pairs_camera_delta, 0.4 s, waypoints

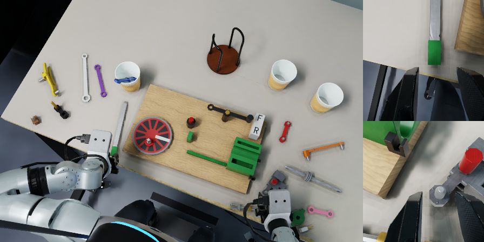R 226 198 903, -5 -52 86, 100 -7 2, 27. L -195 94 912, 7 -18 98, 99 13 -5, 34. Camera 944, 0 -33 -94

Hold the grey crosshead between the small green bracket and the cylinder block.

R: position x=-1 y=+0 z=+2 rotation rx=-0.4 ry=+0.1 rz=-0.5 grip=-4 | L: rotation rx=+0.0 ry=-0.1 rz=+0.0 grip=+1
